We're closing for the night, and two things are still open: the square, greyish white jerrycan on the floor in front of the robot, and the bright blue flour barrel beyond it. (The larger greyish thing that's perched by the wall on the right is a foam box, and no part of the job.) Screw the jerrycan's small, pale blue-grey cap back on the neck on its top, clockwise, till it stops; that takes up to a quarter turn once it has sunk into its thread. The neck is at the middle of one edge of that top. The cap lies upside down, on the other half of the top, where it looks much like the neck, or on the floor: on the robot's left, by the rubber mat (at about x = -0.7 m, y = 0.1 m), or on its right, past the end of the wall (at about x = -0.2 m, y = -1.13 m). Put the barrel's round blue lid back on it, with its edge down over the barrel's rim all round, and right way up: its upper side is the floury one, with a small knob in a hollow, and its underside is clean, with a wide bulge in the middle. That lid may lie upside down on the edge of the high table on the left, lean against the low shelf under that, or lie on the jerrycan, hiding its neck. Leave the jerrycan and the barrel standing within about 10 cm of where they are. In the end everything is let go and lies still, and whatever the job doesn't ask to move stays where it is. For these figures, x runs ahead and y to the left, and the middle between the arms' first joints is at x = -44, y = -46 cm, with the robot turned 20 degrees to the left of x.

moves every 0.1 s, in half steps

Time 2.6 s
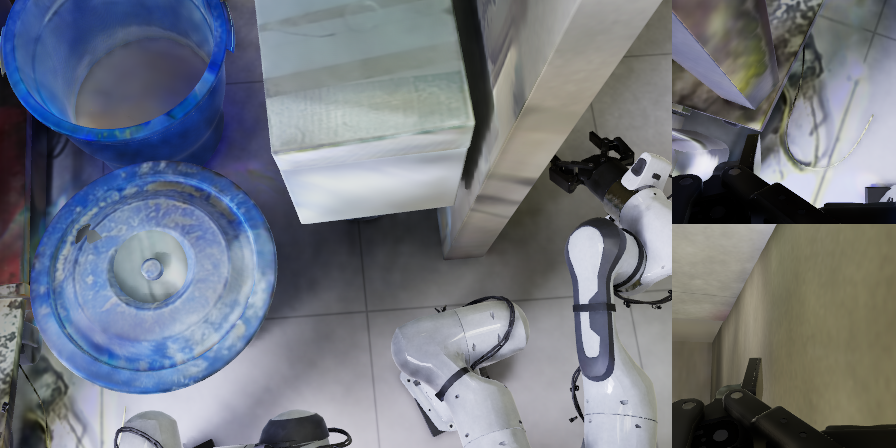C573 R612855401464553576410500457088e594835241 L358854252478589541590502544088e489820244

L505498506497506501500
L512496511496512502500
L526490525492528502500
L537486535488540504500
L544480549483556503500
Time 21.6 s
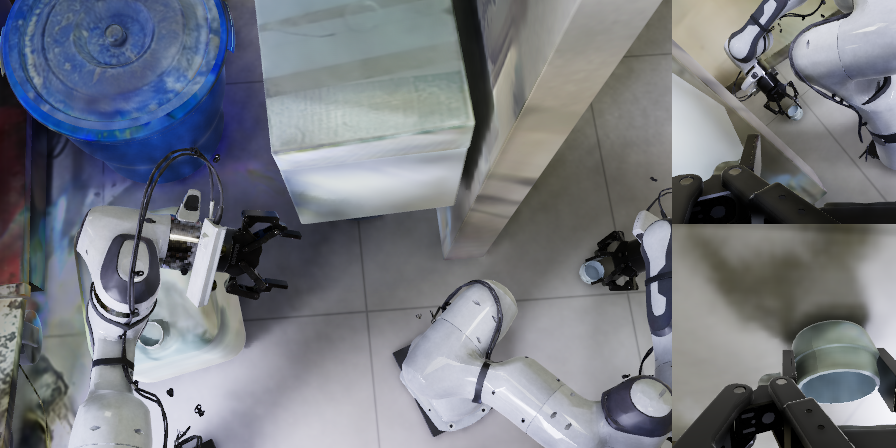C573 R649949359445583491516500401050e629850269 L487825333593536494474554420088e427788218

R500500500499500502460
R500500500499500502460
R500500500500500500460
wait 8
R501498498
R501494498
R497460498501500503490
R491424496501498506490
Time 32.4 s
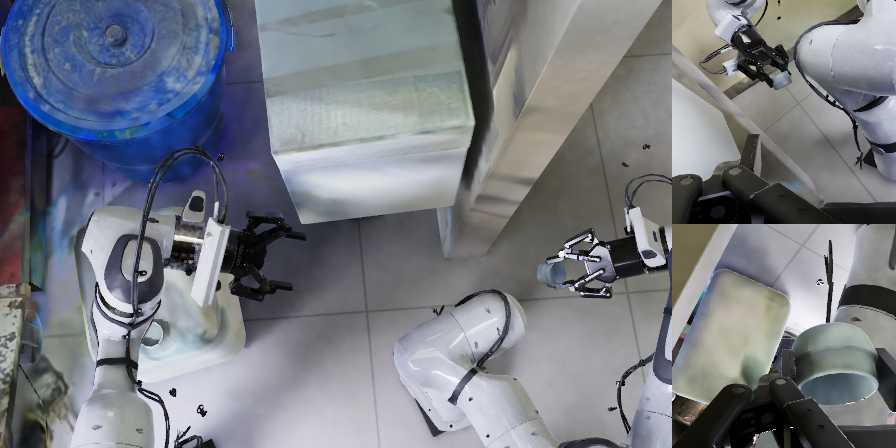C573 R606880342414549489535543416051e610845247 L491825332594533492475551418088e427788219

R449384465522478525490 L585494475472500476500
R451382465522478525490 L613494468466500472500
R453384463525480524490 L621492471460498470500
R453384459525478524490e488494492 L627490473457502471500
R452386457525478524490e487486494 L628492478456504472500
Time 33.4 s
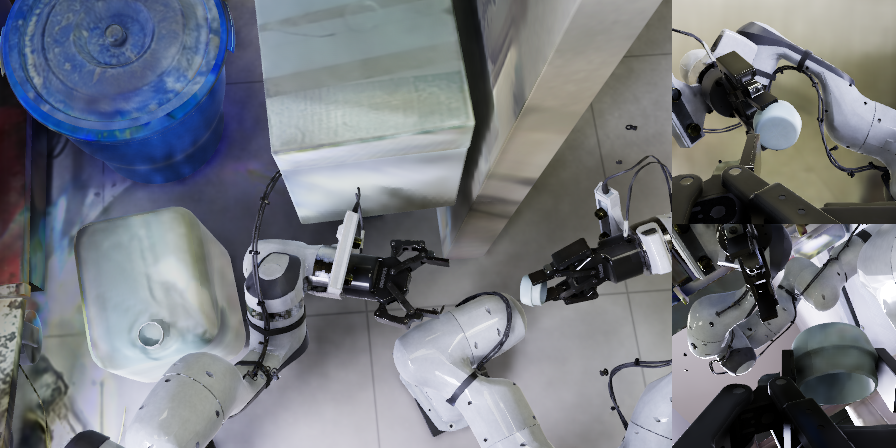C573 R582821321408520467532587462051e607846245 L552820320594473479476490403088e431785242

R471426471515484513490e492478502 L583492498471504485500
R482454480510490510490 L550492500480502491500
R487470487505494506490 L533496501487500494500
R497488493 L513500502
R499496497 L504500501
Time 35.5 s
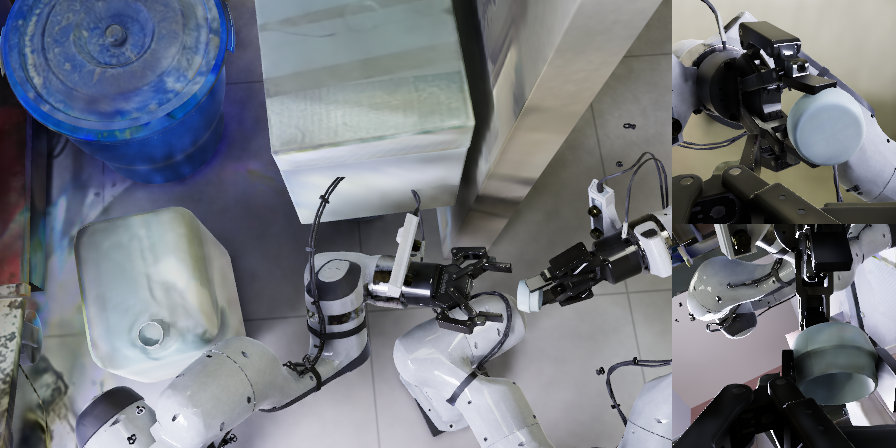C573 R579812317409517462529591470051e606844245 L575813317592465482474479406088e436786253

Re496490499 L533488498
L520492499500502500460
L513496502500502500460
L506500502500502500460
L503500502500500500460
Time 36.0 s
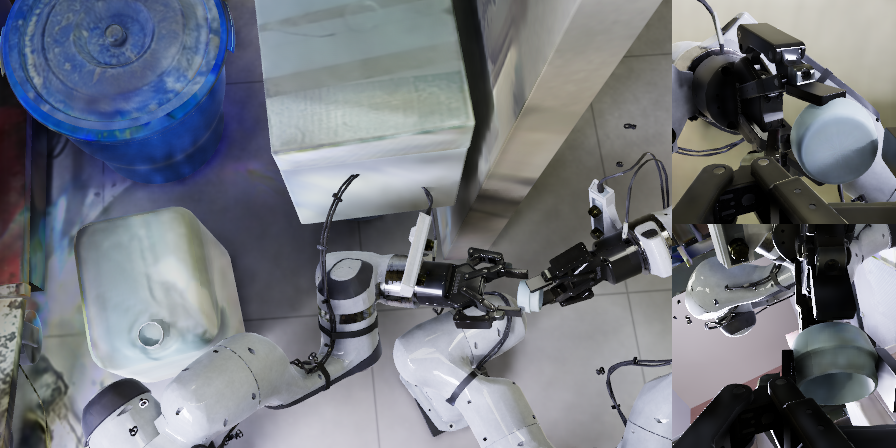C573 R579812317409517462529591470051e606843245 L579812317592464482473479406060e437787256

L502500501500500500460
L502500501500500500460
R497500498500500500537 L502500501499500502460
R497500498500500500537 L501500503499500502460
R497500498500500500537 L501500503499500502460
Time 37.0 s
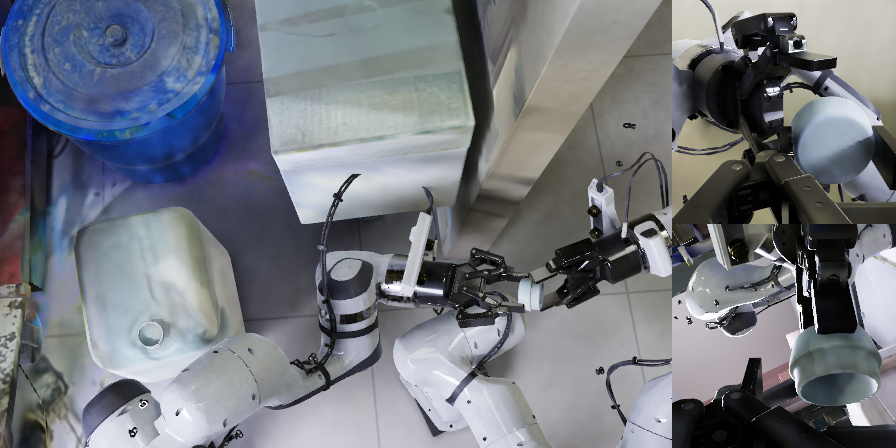C573 R578812317409517462529591470088e607842246 L579812317592465482473478406051e437787256

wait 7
R506498502
R512498503
R545490519
R575486532
R562476533501498491500 L498500499
R528474524501498481500 L496502499
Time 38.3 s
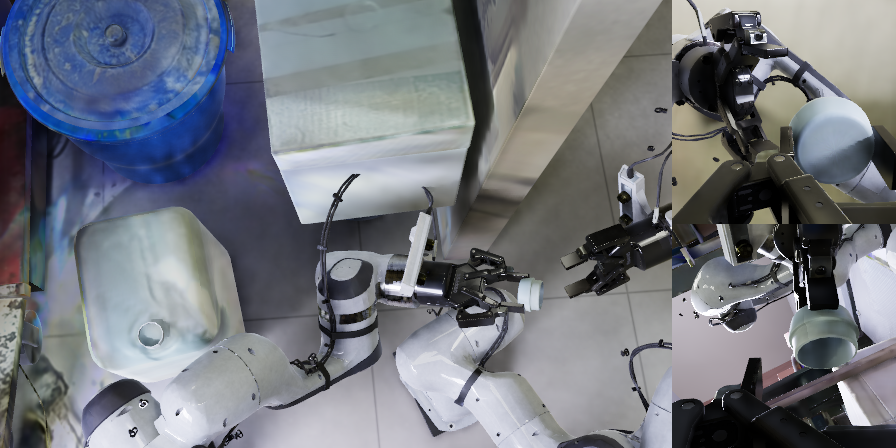C573 R590809323410520462532590470088e613839253 L579812317592465482473478406051e436786254

R459464506505504465500 L467506499508504510490
R422460493507508454500e466448496 L437510501513506516490
R399460489508508450500e456448490 L393512500518508527490
R400464495507508454500 L375522495521510533490
R402470494506508456500 L365522496520508538490
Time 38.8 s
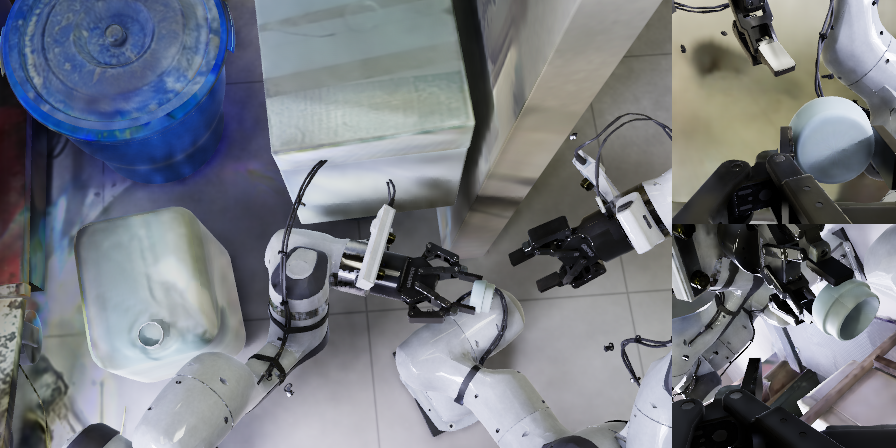C573 R570800321424556468564571472088e606827254 L557816317596489473471486405051e432785240

R400470490509510455500 L369518498519506537490
R395476487510512456500 L372520493516504537490
R392482487509514458500e451464494 L371518495515502539490
R390492488509514458500e454472493 L369516493512500539490
R388496487511514459500 L369518493512498539490
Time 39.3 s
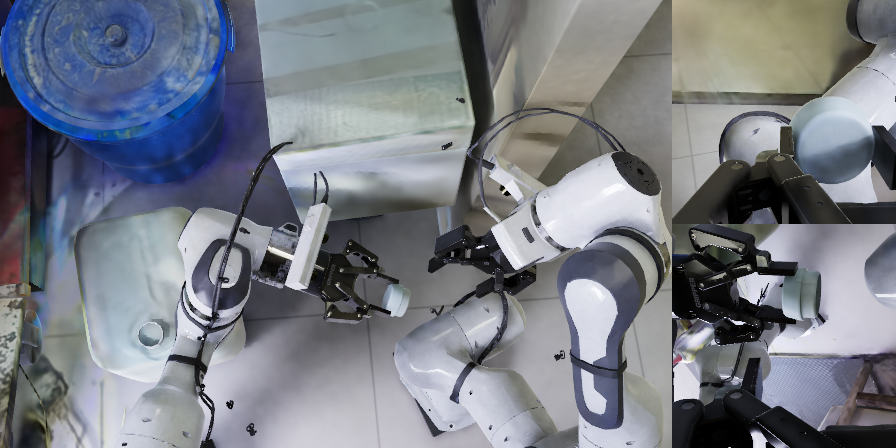C573 R542795318449584481584543468088e593817252 L523822316592527472474490404051e430788220

R387510489511518462500 L370518492512496539490
R387522489512520465500 L369516491511494541490
R392546487511518466500 L370514489509492540490
R394562489510518468500e454504479 L370512489509490540490
R405582491506516473500e470514477 L371512487508488542490
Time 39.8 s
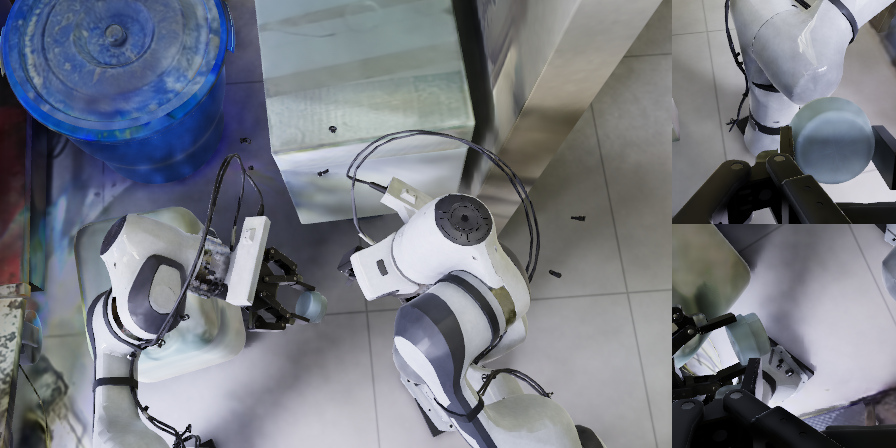C573 R517804315475597494588520458088e579814248 L491826315579559481484490402051e433793208

R416592489507514476500 L372512486507488543490
R437586489505512482500 L370510485507486543490
R447574493506510487500 L369510486506484541490
R469548496503506492500 L369508483505484542490
R481530497 L371508480504484541490
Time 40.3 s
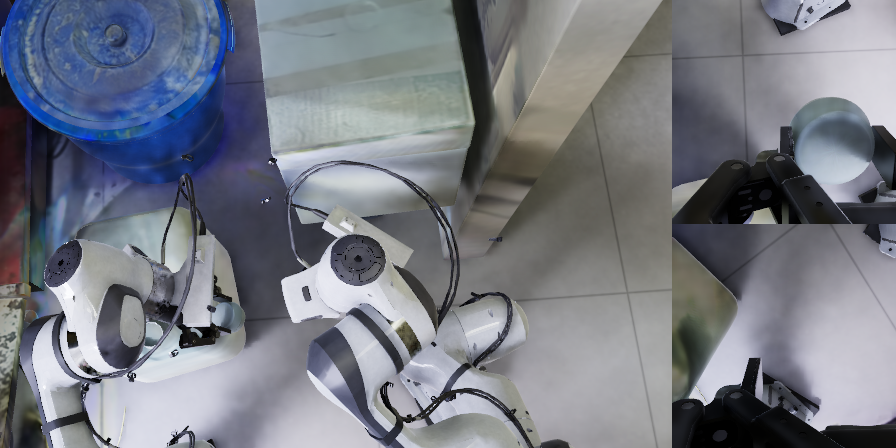C573 R501824313492600501586507450088e573819242 L453830310547588496504493400051e440799200

R491510499 L373504481502482543490
R496504499 L371504480502482543490
L375504478501482542490
L376504479497484539490
L398502484498488532490
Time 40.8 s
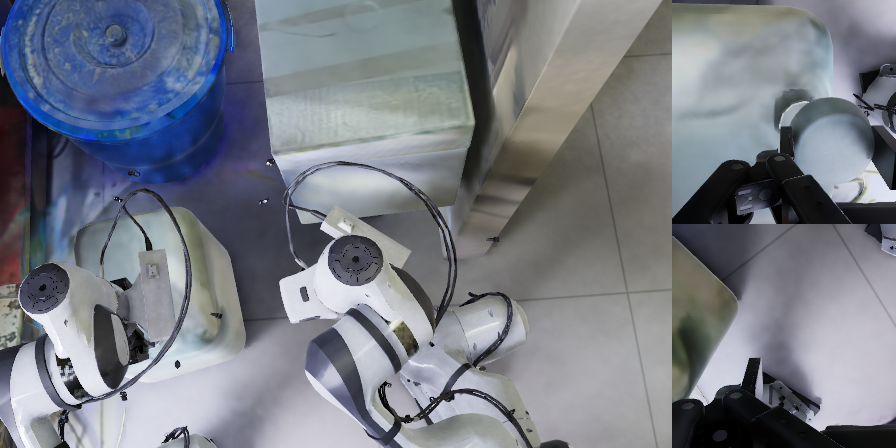C573 R501824313492600500586507450088e573820242 L420832305512599500523497403051e448802198

L419500488499490526490
L450500492500494517490
L467500495499496512490
L487500501
L495498504
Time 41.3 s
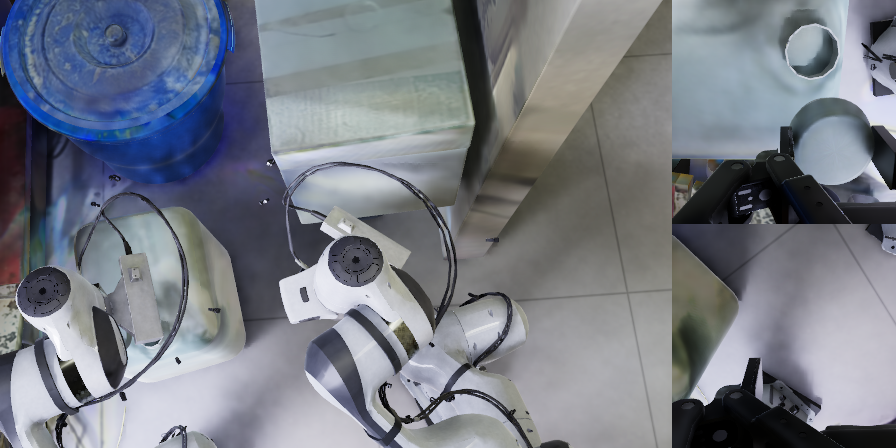C573 R500825313492600500586507450088e573820242 L410832302500600499529499404051e451803199

L501498506
L501498506
hold
hold
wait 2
L508506503
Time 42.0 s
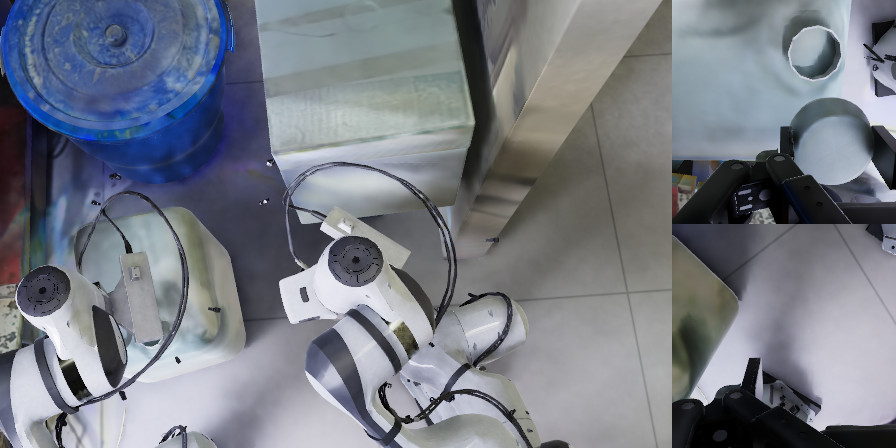C573 R500825313492600500586508450088e573820242 L410832303500600499528499404051e451803199

L514512505503500499490
L530526509
L543536512503500502490
L544540513
L535538512503498502490
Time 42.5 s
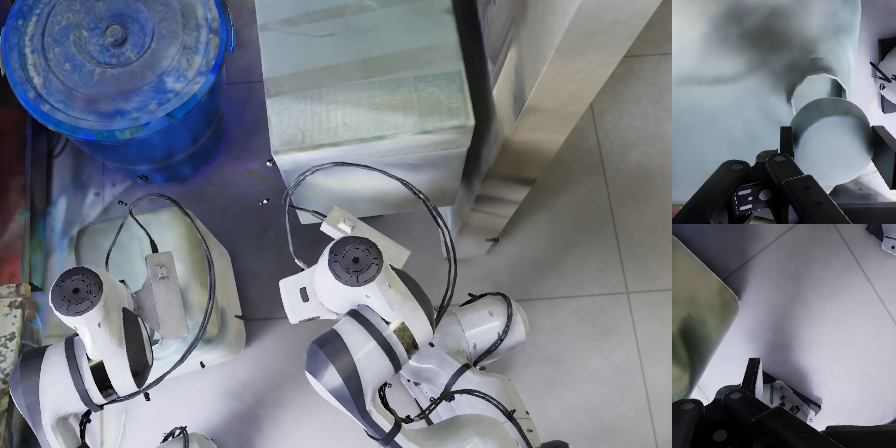C573 R500825313492600500586508450088e573820242 L418838306499600501528501404051e452805197

L517534507
L508534503
L500532500
L500530500
L500526500
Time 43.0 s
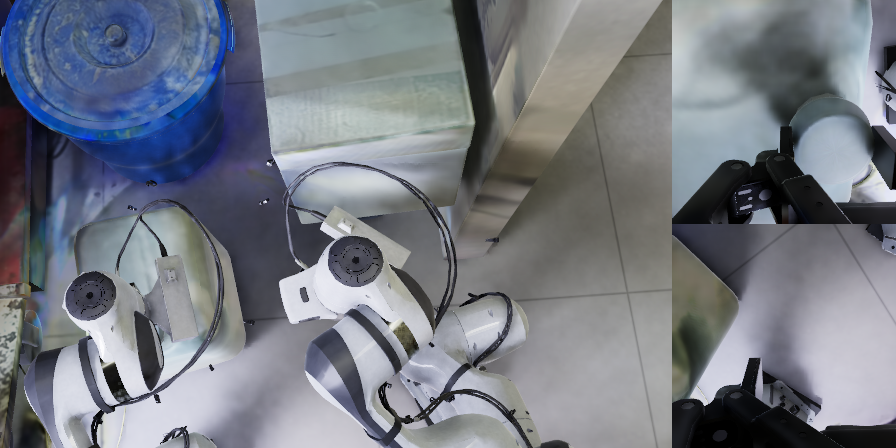C573 R500825312492600500586508450088e573820242 L420847306500600502529502404051e454808195

L501528503
L499524502
L499522502
L499522502
L499522502
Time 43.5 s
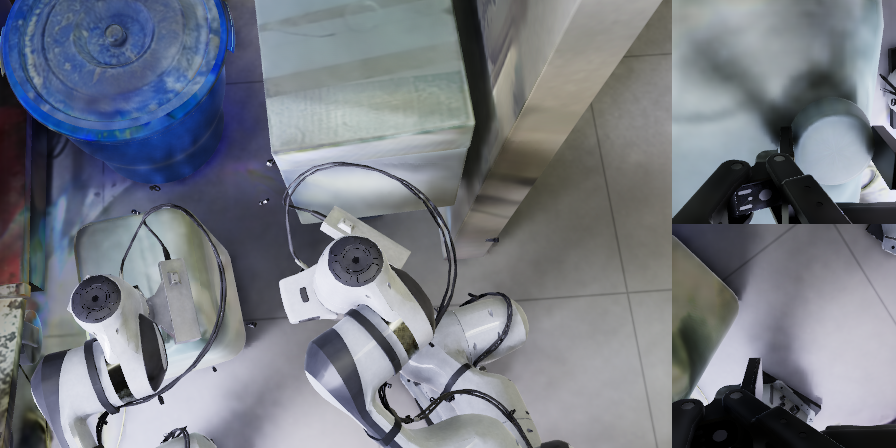C573 R500825312492600500586508450088e573820242 L420852307500600502529502404051e454809194

L499518502
L499522502
L499522502
L499522502
L499522502
L499522502
L499522502
L499522502
L499522502
L499522502
L499522502
L499522502
L499522502
L499522502
L499522502
L499518502500508500490
L499516502500516500490
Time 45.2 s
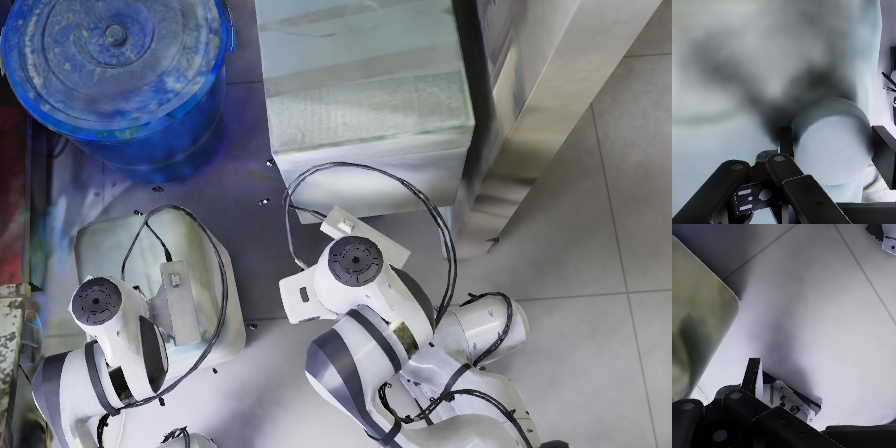C573 R500825313492600500586508450088e573820242 L420852307499600502526503404051e454810193

L499516502500540500490
L499516502499560502490
L499516502499564502490
L499512502499564502490
L499506502499564502490
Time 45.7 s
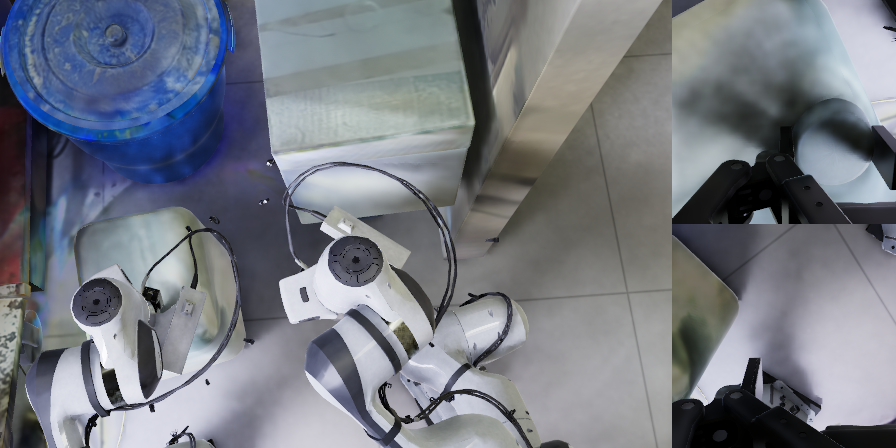C573 R500825313492600500586508450088e573820242 L420853306499600502476502403051e444808190

L499504502499564502490
L499502502500536500490
L499502502500508500490
L499504502
L499504502
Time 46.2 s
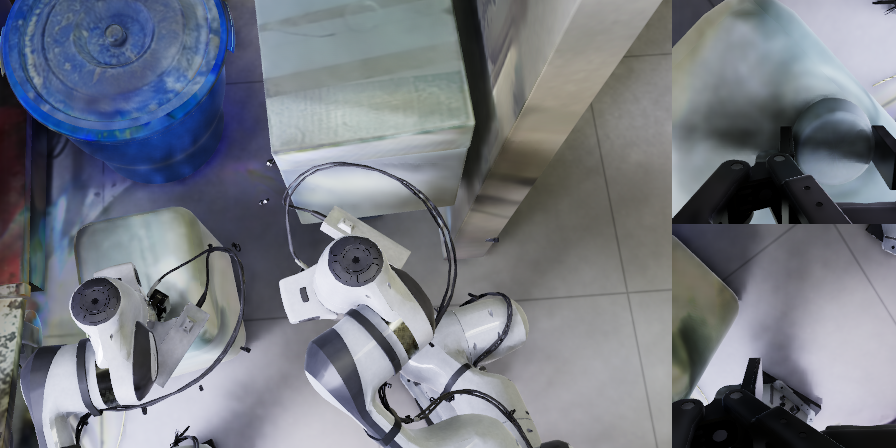C573 R500825313492600500586508450088e573820242 L420853306500600502450501413051e438807188

L499502502
L499502502
L499502502
L499502502
L499502502
L499502502
L499502502
L501502503
hold
L499502502500508500490
L499502502500516500490
L499502502500540500490
L499502502502562501490
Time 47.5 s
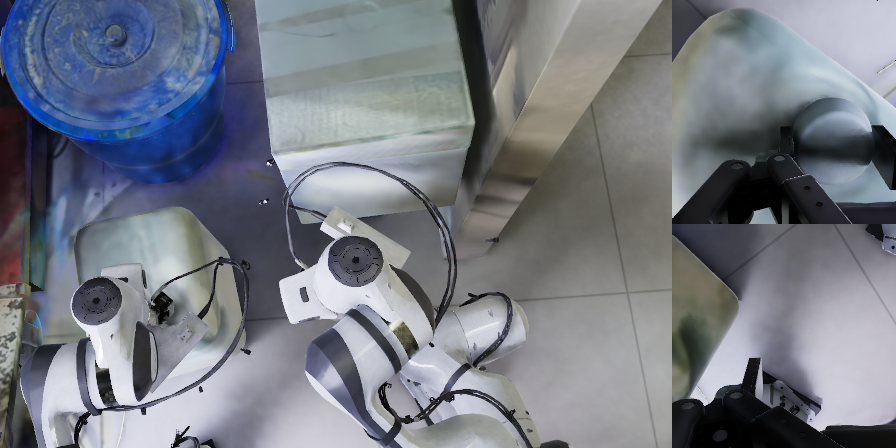C573 R500825313492600500586508450088e573820242 L420853306499600502432501426051e435807188

L499502502500568500490
L499502502500568500490
L499502502500568500490
L501502503502568501490
L501502503501568503490
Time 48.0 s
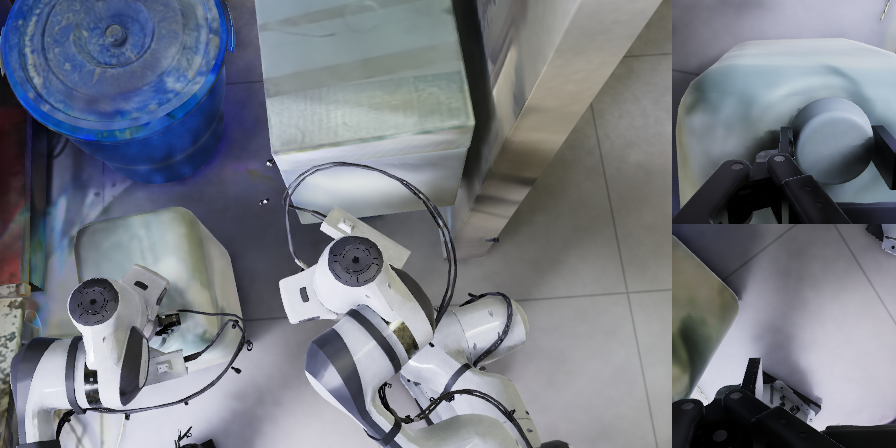C573 R500825313492600500586508450088e573820242 L420853306499600502402500478051e422806187

L500500500500500500490
L500500500500500500490
L500500500499512502490
L500500500500508500490
hold
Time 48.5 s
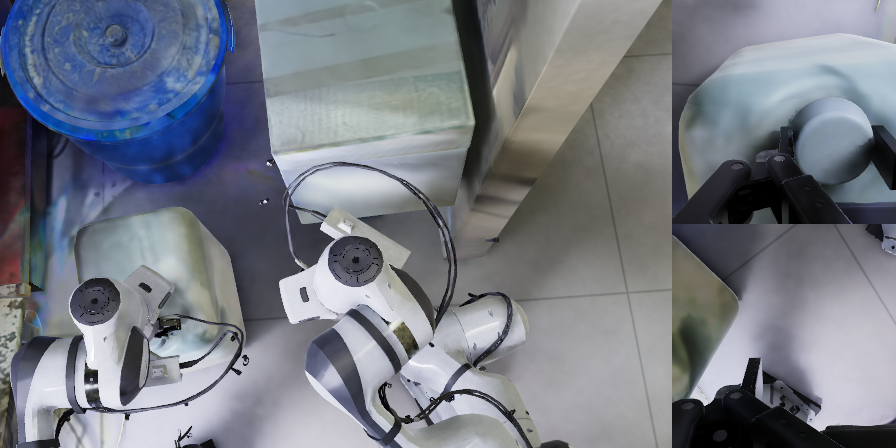C573 R500825313492600500586508450088e573820242 L420853306499600502401499484051e421806187

hold
hold
L500500500500508500490
L500502500501516498490
L500502500501538498490
L500502500500556500490
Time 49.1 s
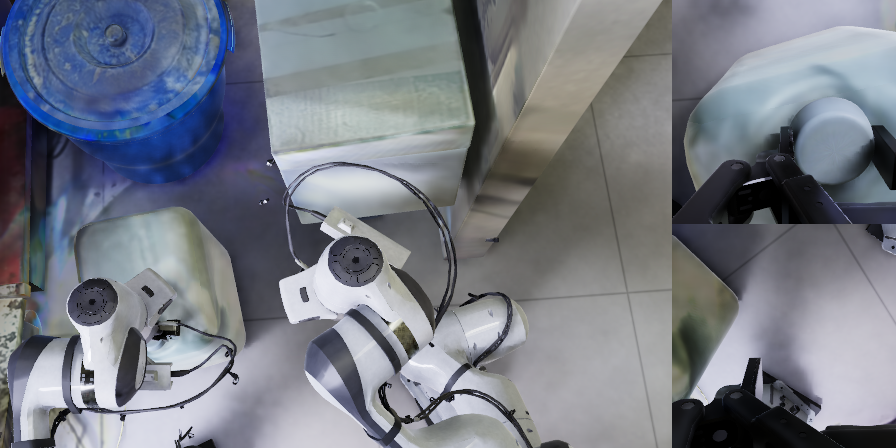C573 R500825313492600500586508450088e573820242 L420853306500600502400500504051e417806187

L500502500502562501490
L500502500500562500490
L500502500500562500490
L501502498499564502490
L501500498501566503490
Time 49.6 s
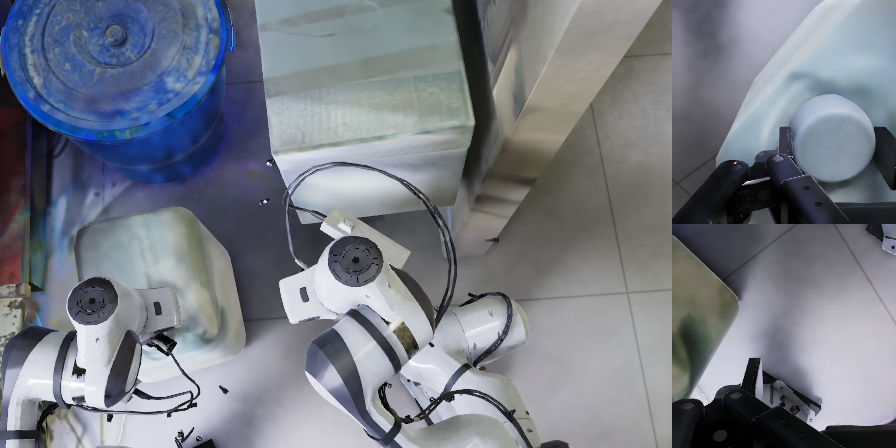C573 R500825313492600500586508450088e573820242 L420853307500600503418498558052e405807188

L501500496499564502490
L499496494500536500490
L499490494498510499490
L497490493
L497490493
L497490493
L497490493
L497490493
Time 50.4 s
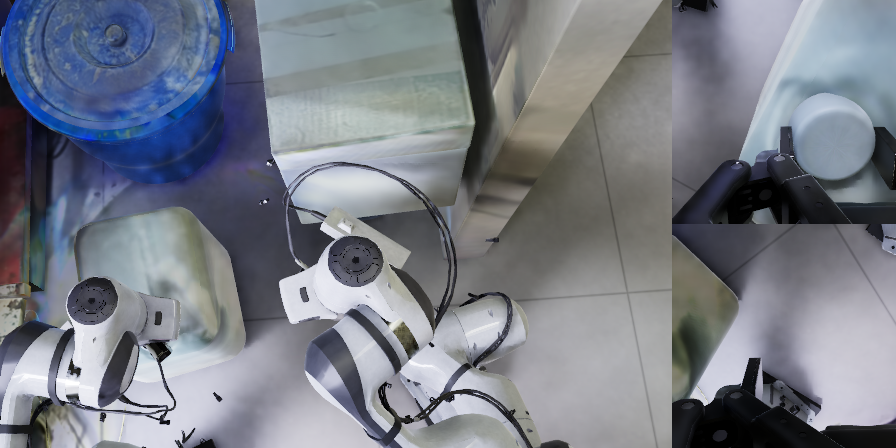C573 R500825313492600500586508450088e573820242 L420853307500600503433498574051e399808189

L497490493
L499490494
L499490494
L499490494
L499490494
L499490494
L499490494
L499490494
L498492496499500502537
L498494496499500502537
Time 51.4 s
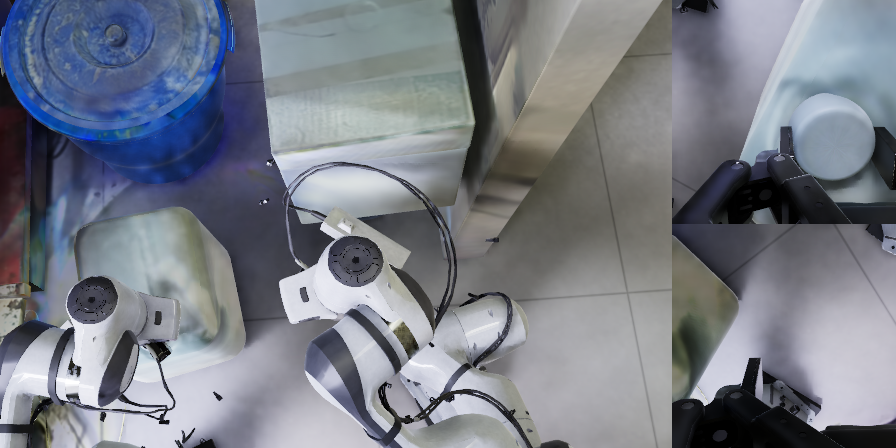C573 R500825313492600500586508450088e573820242 L420853306500600502433498574055e400807190

L499496497499500502537
L501506503500498500529
L501494506500498500520
L501470506503498499512
L501438503
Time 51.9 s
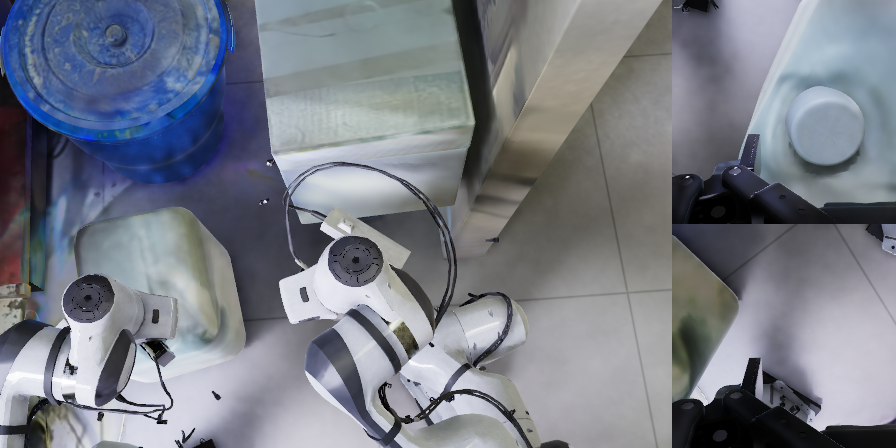C573 R500825313492600500586508450088e573820242 L420847307500600503433498574088e400806191

L500424500
L501426503
L501436503
L502462501
L500478500
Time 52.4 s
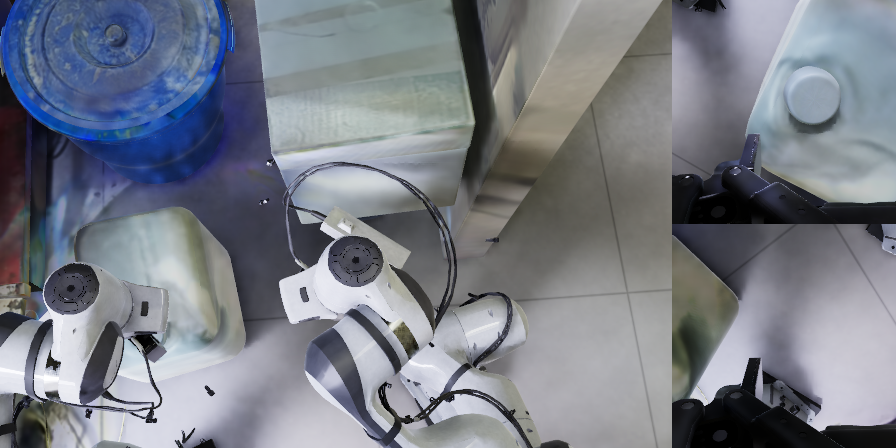C573 R500825313492600500586508450088e573820242 L420831306500600503433498574088e402803194

L501496503
L501502503
L501504503
L501504503
L501504503
L501504503
L501504503
L501504503
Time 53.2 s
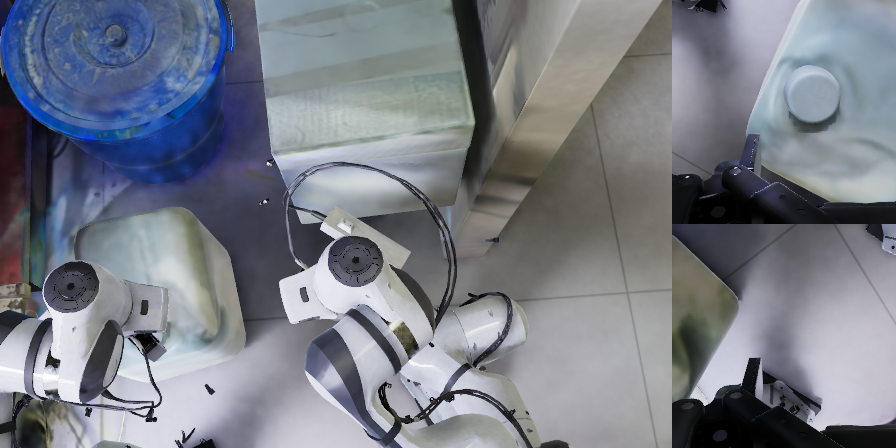C573 R500825313492600500586508450088e573820242 L420830307500600503433498574088e402802195

hold
hold
hold
hold
hold
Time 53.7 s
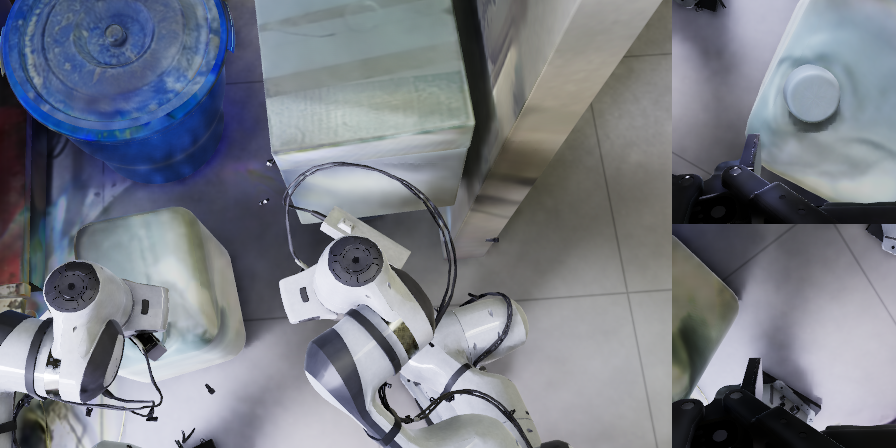C573 R500825313492600500586508450088e573820242 L420831307500600503432498574088e402802195

hold
hold
hold
hold
hold
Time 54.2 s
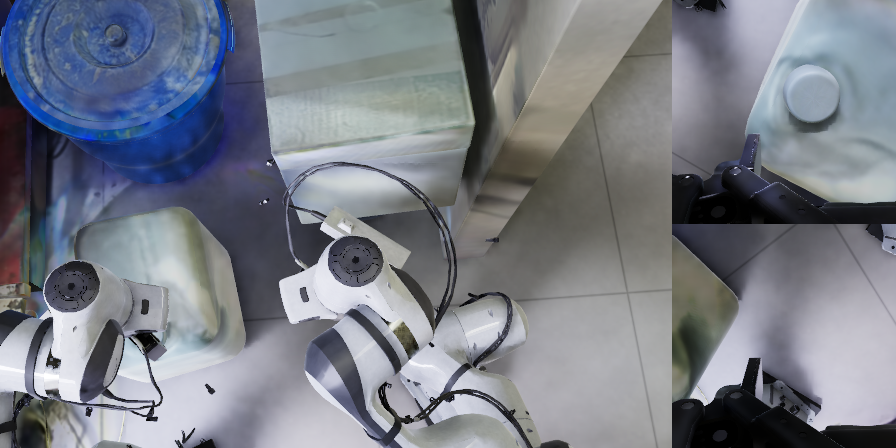C573 R500825313492600500586508450088e573820242 L420831307500600503432498574088e402802195

hold
hold
hold
hold
hold
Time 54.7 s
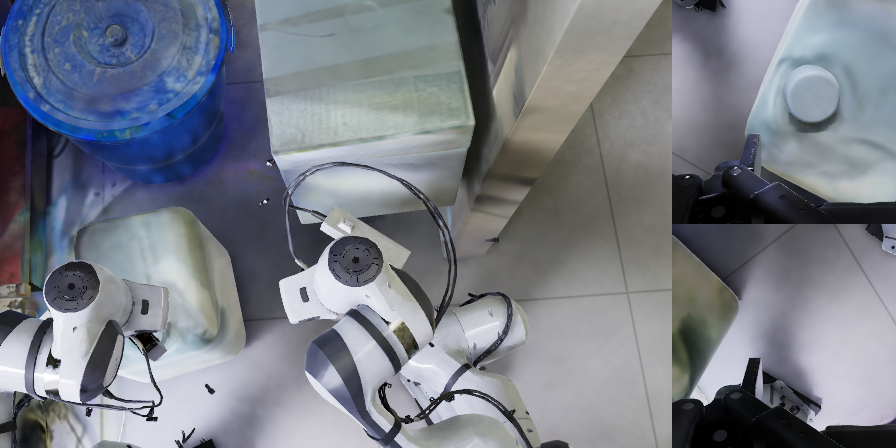C573 R500825313492600500586508450088e573820242 L420831307500600503432498574088e402802195

done
